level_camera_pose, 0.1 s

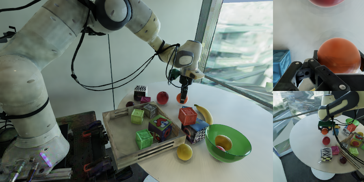R 293 440 710, -1 100 0, 30 0 96, 67. Camera 480, 1 48 88, 100 -2 0
R573610428499600500530500596067

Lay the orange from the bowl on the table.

R573611429500600499531501595027
